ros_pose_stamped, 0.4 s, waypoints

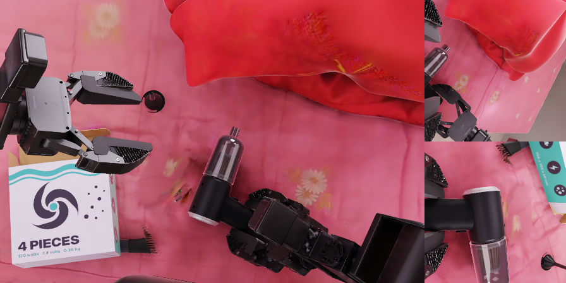R 219 -61 24, 34 52 -79, 83 -56 -1, 41. L 345 68 235, -2 -85 -53, -93 -17 32, 67. Camera 169 -7 994, 19 -2 -98, -9 -100 0
right_pose: {position: {x: 0.2185, y: -0.0614, z: 0.0238}, orientation: {x: -0.834, y: -0.444, z: -0.287, w: 0.158}}
right_gripper: {position: 0.0414}
left_pose: {position: {x: 0.3448, y: 0.0678, z: 0.2345}, orientation: {x: 0.717, y: -0.500, z: 0.267, w: 0.406}}
left_gripper: {position: 0.0674}

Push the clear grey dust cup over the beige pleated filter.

right_pose: {position: {x: 0.2174, y: -0.0615, z: 0.0219}, orientation: {x: -0.834, y: -0.445, z: -0.285, w: 0.159}}
right_gripper: {position: 0.0621}
left_pose: {position: {x: 0.3448, y: 0.0677, z: 0.2346}, orientation: {x: 0.716, y: -0.501, z: 0.267, w: 0.406}}
left_gripper: {position: 0.0675}
